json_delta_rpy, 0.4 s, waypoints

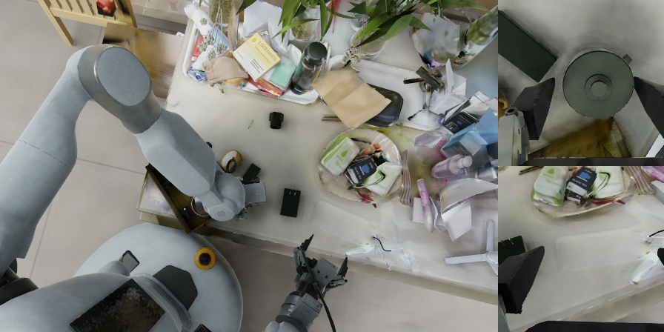R 412 -216 140, 79 12 -59, 16 -99 2, 98. L 349 31 27, 10 -8 -99, -64 -77 0, 72. Camera 324 -27 1220, 9 9 -99, 69 -73 -1

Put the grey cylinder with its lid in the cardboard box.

{"left": {"position": {"x": -0.3, "y": -1.1, "z": -0.1}, "grip": 0.22}}
